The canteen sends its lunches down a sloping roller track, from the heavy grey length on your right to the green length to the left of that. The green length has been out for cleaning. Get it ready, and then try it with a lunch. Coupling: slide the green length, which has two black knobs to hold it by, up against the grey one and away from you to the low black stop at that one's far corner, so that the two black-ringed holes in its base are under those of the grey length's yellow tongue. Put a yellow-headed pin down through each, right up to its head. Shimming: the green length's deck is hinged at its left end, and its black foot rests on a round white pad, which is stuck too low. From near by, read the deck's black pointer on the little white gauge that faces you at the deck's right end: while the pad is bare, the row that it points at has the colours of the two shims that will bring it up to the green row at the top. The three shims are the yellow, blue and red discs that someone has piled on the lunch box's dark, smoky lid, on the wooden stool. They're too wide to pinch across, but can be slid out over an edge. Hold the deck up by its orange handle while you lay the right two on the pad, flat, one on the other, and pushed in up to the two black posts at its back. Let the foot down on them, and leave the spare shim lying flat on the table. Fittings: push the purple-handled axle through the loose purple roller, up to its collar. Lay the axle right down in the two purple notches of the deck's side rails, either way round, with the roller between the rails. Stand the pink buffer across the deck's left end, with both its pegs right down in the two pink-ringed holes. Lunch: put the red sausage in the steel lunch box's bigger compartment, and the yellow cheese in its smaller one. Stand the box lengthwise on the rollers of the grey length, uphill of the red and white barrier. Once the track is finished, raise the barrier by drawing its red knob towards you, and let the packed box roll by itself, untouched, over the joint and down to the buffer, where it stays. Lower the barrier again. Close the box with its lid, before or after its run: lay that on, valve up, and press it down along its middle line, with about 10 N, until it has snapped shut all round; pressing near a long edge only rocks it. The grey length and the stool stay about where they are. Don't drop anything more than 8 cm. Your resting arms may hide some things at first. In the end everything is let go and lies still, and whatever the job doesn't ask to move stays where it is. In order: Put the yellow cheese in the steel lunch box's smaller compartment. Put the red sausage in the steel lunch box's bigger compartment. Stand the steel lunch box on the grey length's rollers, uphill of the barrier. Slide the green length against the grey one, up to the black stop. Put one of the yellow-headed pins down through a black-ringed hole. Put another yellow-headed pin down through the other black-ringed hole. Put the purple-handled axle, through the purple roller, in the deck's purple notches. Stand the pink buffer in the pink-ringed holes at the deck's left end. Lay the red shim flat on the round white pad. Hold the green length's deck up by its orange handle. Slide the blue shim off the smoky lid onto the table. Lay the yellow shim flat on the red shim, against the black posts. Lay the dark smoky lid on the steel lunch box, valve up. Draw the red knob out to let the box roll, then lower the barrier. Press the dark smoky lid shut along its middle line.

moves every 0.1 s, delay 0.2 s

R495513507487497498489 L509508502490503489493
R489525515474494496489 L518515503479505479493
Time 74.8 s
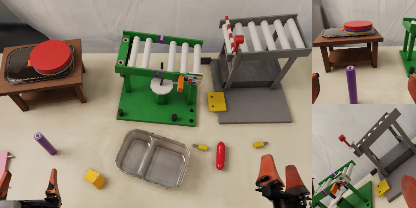C559 R574655298504494600574567501103 L425662294496511599600506503103

R485533519464490494487 L524520504470505472489
R484534520462488492492 L527521504466503470492
R484534519462487491485 L527521504464498473490
R484534519462486492488 L527521503462495476493
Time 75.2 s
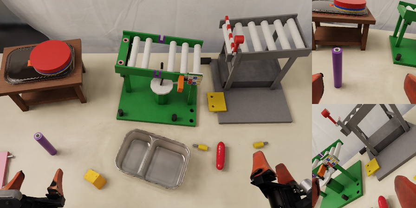C559 R570663302497523597576564487088 L430667295505533594599486500092

R484535519462485492487 L527521503462490481489
R484536519462484492492 L525522503461486486492
R484537519463482492488 L523522505462481492489
R484538520463481492491 L524523504462479495492
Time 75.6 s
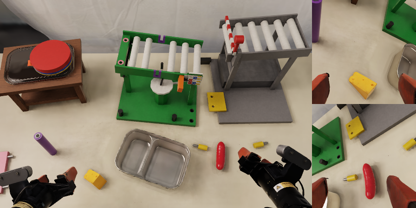C559 R565675308487563576583549474070 L439674296516567572591462516078

R483540521464479492500 L527524503465475500491
R482542521464478492500 L527525503466472504494
R489529513476484494500 L528526504471468509500
R495514505488490496500 L528526504474466514500
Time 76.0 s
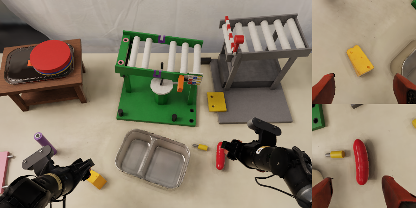C559 R559689314481590538592530474060 L448682298507591540581471551066

R500504499496495498500 L517517501484476512500
R501501499498497499500 L506508499492487507500
L499502498497495504500
L498500499499498502500
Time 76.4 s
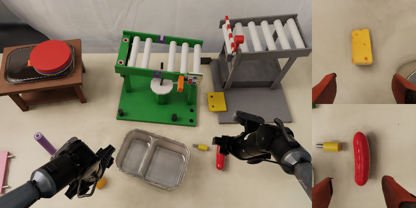C559 R556694316481596522595523480060 L456690299489599513562496579064

hold
hold
hold
hold
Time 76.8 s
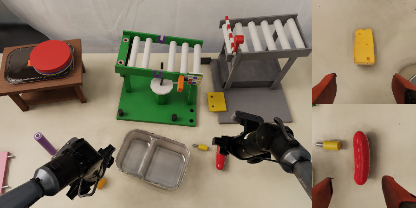C559 R556694316481596521596523481060 L456691299487599512560498580064

hold
hold
hold
R498513503501501500495 L498514502500500500495
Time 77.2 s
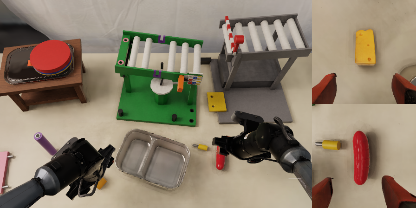C559 R556694316482596521596522482060 L456691299486598511560499580064

R497526505501501500495 L497528504500500500495
R497524505 L497526503
R495524505502501500492 L498526505501500500493
R493523506502501501492 L497524505501499499493
R494523506 L496524504
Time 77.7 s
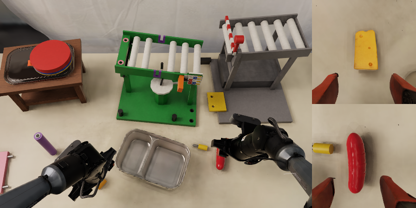C559 R557700317483596520596521482054 L455697299485598511560500580058

R495516504 L497517503
R495513503502501501495 L498514503501499499494
R495512503501501501495 L497513502501499500494
R496512502 L496514502
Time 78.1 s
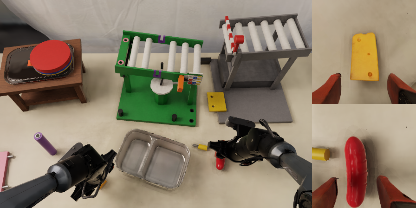C559 R556706318483596521596521482047 L455703300485598511560500580052

R497509501 L497510501
R497508501 L498509501
R496508501 L497509501
R496509501 L497511501
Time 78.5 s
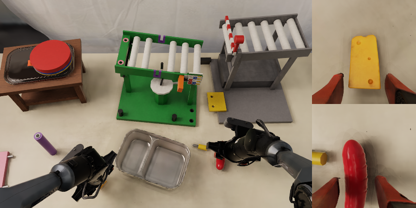C559 R555710319482596521596522482044 L454707301485598511560500580048

R496510501 L497511501
R497509501 L497509501
R498506501502501500487 L497506501500499499487
R498503500501501500487 L497504500500499499487
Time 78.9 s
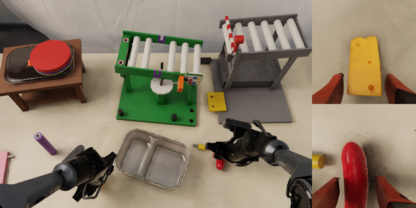C559 R555712319482596521596522482044 L454709301484598511560501580048

R498502499501501500493 L497503499500499499494
R498502499 L498503499
R498501499 L498502499
L498502500
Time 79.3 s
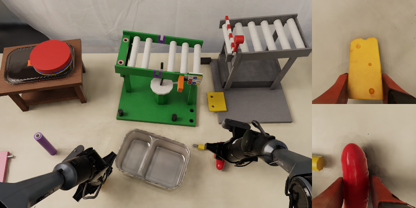C559 R554713320482596521596522482031 L454710301485598511560500580035

R499501500500502501469 L498502499500500499465
R500500500500501501469 L499501500500500499465
R500500500500501500474 L499501499500500500467
R500500500500500500474 L499501499500500500468
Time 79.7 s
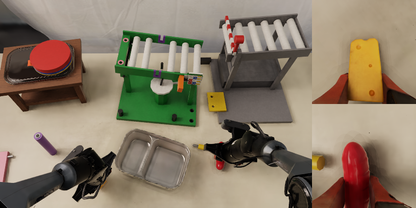C559 R554713319482596522596522482027 L453710301485598511559500581033

R500500500500500500475 L500501499500500500468
hold
hold
hold
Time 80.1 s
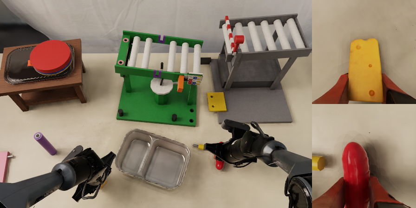C559 R554713320482596522596522481026 L453710301485598512559499580033

hold
R494481498500497499490 L500478496500506499490
R488462497500495499490 L499454492501511498490
R474452495501484496490 L507440493506527496490
R463451493501474494490 L516436495509541495490
R457455491501468492490 L533447509508551497490
R456457490502467490490 L547456520506556500490
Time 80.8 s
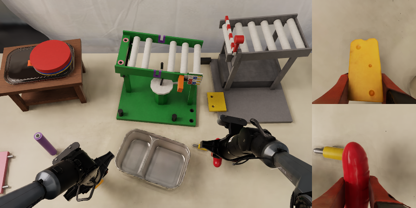C559 R548703319482596521597521491026 L454698300491598517573494568033

R472470493502478493490 L556471531503556504490
R489483496501489496490 L558483537501556506490
R500492499500497498490 L555500541499553508490
R502495500 L552512542497551509490
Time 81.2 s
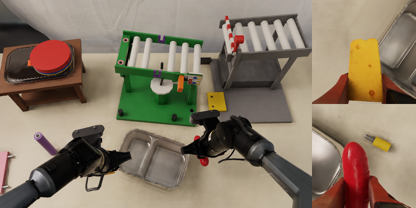C559 R535692316482597517597514522026 L468686308504597524599492515033

R501495501 L535510527498534506490
R501494501 L519503512499518503490
R501495501 L509496502500505500490
R501497501 L507493500
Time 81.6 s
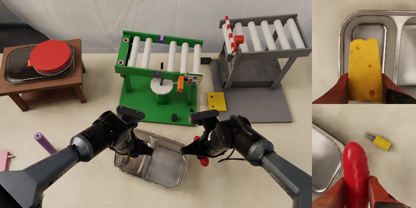C559 R535692316483597516596513523026 L481690320506598518594500466033

R500498500 L506494500
L506494500
L505495500
L503497499
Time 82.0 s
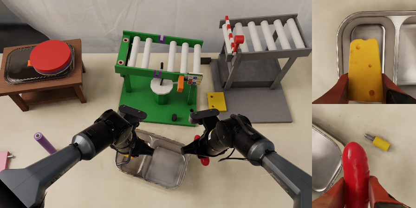C559 R535691316484597517596512524026 L482690320506598517593500464033

L502498499
hold
hold
hold
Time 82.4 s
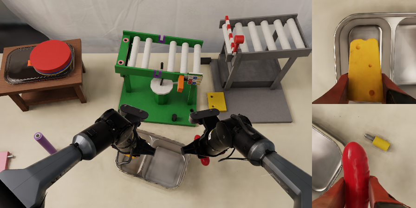C559 R536691316484597517596512524026 L483689320507598517593500463032

hold
L502518501
L503536502500498499490
L503547502
L502549502
L502538502
L501528502
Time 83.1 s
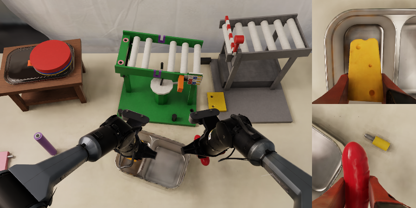C559 R536691316484597517596512524026 L484699320507598517593499464032

L501516502
L500509501
L499505500
L498504500
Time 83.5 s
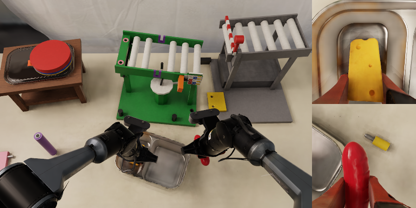C559 R536691316484597517596512524026 L484707320508598517594498465032

L498504500
L498504500
L499504500
L499503500
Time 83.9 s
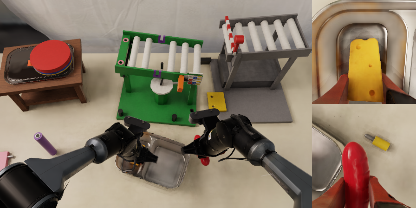C559 R536691316484597517596512524026 L484707320508598517594498465032

hold
hold
hold
hold
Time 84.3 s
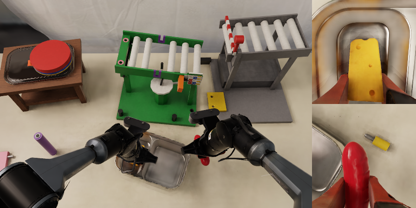C559 R536691316484597517596512524026 L484708320508598517594499465032

L500500500500500500514
L500500500500500500511
L500500500500500500508
hold
hold
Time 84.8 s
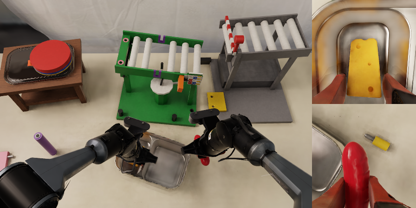C559 R536691316484597517596512524026 L484708320508598517594499465042

hold
L499478500
L499457499
R482501498500490498490 L491441506502502499500
R463502495500481496490 L484436512503503497500
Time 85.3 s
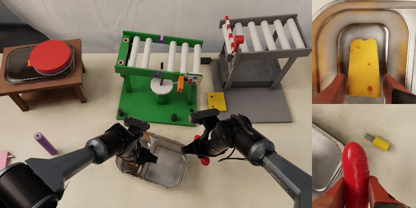C559 R536691316484597517596512524026 L484706320508598517594499465042

R450503492501475494490 L472440521504505495500
R448506491501474493490 L464445527505505493500
R448506491501474493490 L460447530507506493506
R449506491501475493490 L460447531509507493506
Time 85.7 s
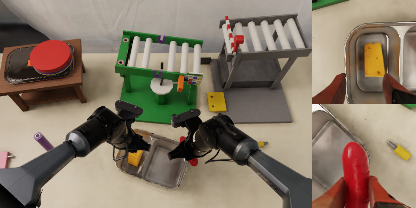C559 R523690315483597516590509542026 L478687325511597521592498461042

R468506494501484495490 L461446531511508494505
R486505497500492496490 L462445530512509495500
R499505499499497497490 L462445530513510497500
R502505500 L462445530514511498500
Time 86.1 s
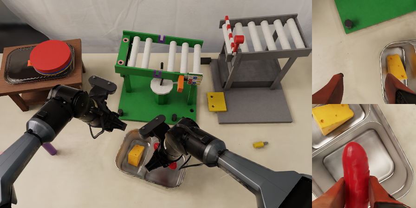C559 R508691312485598514578503563026 L465672336519594530589496455048

R501505500 L476461519510508498500
R501505500 L489477507505505498500
R501503500 L499490499501502498500
L501493497
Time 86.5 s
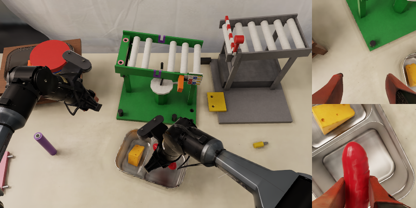C559 R508691312486598513577502564026 L453658346524589540585501447049

L501493498
L501493499
L501493499
L500495499
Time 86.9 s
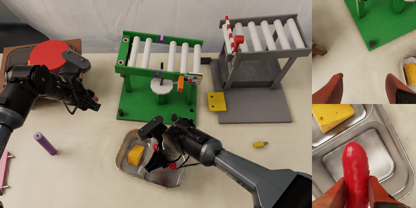C559 R508692312487598513576502564026 L454657345525589539584500446049

L500497500
hold
hold
hold
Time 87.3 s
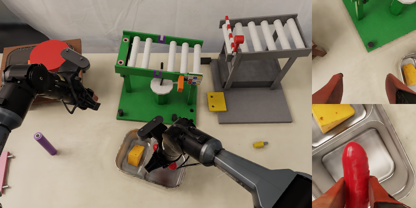C559 R508692312487598513576502565026 L454656345526588540584500445049

hold
R500519500
R501538499
R500548499
R499549500
R497537501
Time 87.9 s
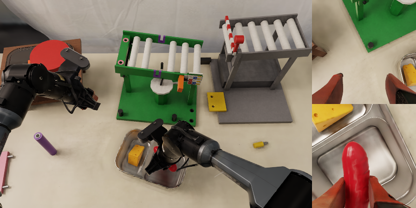C559 R509698312488599512577502564026 L454656345526588540584500445049

R497527501502500502490
R497515501502500502490
R497507500
R498503500
